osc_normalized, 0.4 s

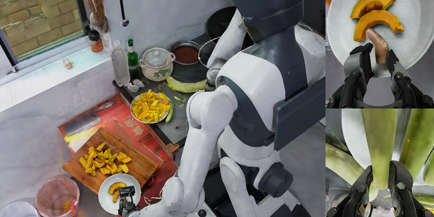R 321 -98 46, 17 -4 -98, -68 72 -15, 25. L 107 559 -82, 72 -7 -69, -32 -92 -24, 22. Camera -392 706 1326, 48 -35 -80, -58 -81 0

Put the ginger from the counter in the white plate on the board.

[-0.003, 0.000, 0.004, 0.001, 0.002, -0.012, 0.33, 0.000, 0.000, 0.000, 0.000, 0.000, 0.000, 0.42]
